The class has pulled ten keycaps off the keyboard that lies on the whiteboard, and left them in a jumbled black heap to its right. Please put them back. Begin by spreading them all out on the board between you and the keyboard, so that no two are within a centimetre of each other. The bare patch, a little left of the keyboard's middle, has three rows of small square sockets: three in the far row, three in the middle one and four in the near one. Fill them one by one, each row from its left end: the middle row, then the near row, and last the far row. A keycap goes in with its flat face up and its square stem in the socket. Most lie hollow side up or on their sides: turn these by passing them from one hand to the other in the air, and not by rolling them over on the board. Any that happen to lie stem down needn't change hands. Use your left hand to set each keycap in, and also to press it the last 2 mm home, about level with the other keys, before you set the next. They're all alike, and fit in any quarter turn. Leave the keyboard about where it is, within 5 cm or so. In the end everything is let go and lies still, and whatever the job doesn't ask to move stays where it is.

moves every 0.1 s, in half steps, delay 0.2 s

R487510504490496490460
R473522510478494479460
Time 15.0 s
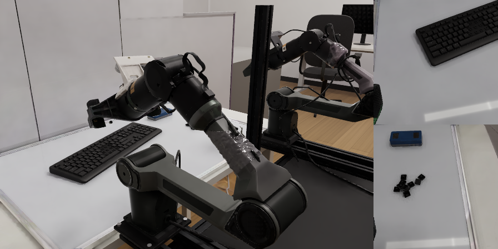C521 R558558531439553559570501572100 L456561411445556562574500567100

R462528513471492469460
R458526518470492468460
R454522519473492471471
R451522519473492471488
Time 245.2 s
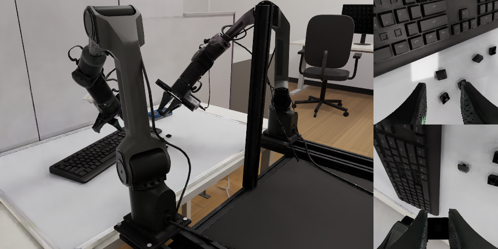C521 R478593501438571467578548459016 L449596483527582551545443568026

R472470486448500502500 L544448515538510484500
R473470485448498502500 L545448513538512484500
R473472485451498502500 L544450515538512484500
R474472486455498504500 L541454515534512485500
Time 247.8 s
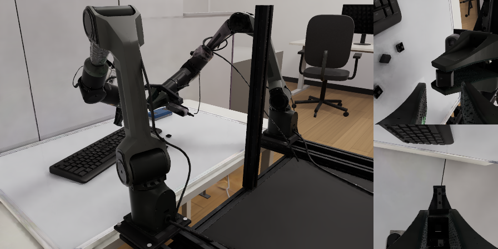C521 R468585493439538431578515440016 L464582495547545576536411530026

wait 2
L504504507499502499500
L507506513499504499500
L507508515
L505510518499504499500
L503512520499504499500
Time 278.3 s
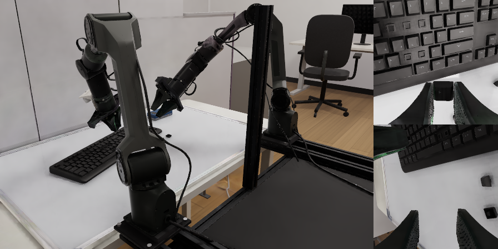C521 R472591497439564453542576549030 L440601485515594531542466584015

R500532489552498506500 L472546506466488517504
R500530489551496508500 L479548505466488517500
R498530490552496509500 L493540504475492515490
R497528492553494512500 L501530504483494512490
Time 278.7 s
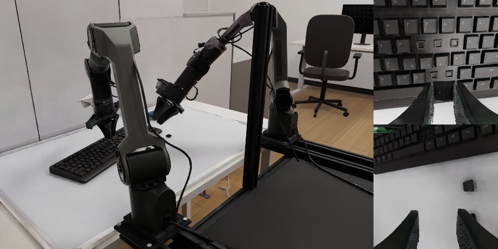C521 R473596494439573470540561568030 L435608483505599511538488592015

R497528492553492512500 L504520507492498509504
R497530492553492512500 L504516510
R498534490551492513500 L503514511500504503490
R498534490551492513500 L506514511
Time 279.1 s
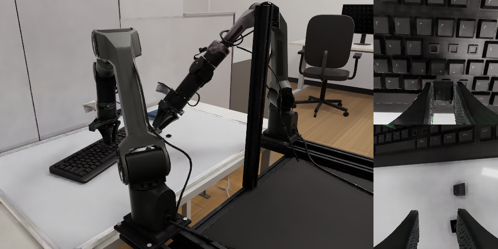C521 R473600492437576487534543584030 L435612482500600500535500594015

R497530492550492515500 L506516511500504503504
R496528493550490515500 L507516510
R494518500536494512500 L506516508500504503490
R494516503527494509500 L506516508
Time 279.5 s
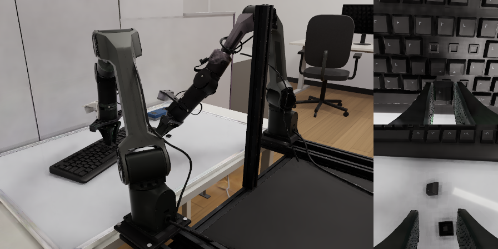C521 R474604489433574502527522594030 L435613482499600499535501594015

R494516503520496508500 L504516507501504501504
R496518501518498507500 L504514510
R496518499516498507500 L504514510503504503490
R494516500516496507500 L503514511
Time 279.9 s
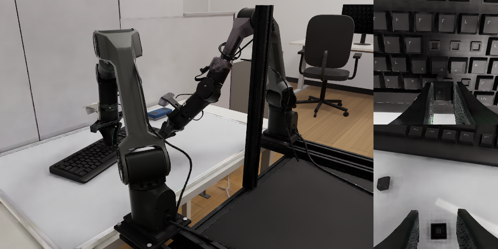C521 R474607489430571509523511597030 L436614481499600498536502593015

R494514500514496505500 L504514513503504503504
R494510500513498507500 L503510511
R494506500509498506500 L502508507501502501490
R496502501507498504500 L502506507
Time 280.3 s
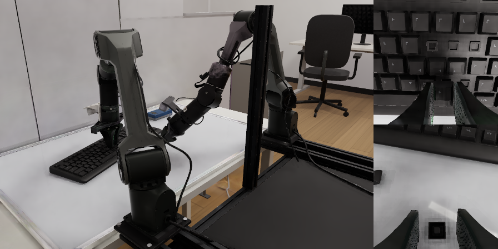C521 R474610489429570512522506597030 L436615481498600499537502593015

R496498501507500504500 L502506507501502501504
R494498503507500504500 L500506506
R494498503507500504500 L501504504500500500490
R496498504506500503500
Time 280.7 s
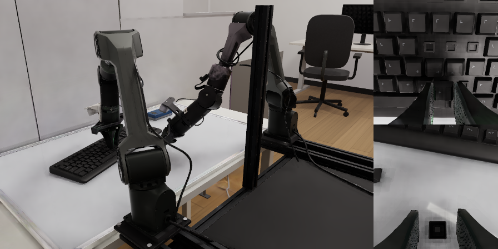C521 R474610489429569512521505598030 L436615482498600499537502593015

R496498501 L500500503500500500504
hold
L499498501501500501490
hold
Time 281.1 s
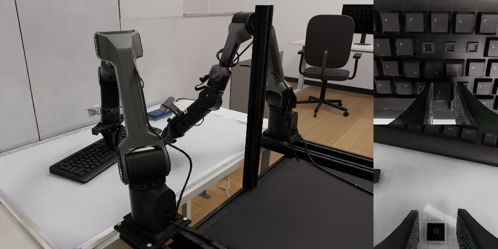C521 R474610489428568514521502598030 L436616482498600499537502593015

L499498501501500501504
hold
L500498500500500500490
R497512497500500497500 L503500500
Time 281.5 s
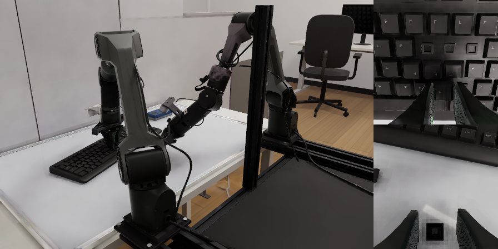C521 R474610489428568514521502598030 L436616482498600499537502593015

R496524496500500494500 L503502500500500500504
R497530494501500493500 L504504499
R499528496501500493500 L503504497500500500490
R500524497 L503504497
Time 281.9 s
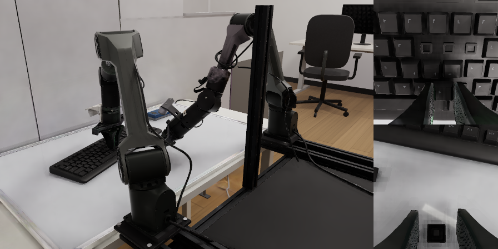C521 R473612489429569515521501598030 L436616482498600499537502593015

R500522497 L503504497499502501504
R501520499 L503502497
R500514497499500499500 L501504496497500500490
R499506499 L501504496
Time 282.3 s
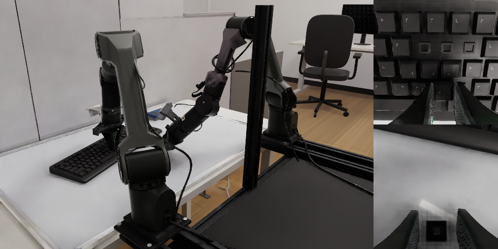C521 R473617489431571516521499598030 L437616483497600499538502593015

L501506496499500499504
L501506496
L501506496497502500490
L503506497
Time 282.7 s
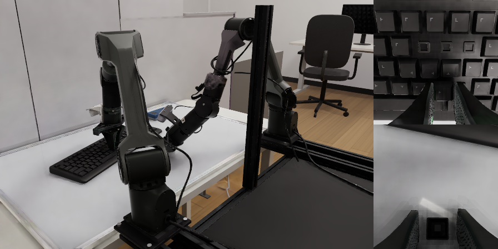C521 R473618489431571516522500598030 L437616482497600499538502593015

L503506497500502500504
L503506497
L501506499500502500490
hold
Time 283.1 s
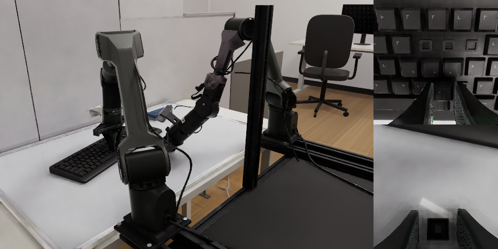C521 R473618488431571515521500598030 L437617482497600499538502592015

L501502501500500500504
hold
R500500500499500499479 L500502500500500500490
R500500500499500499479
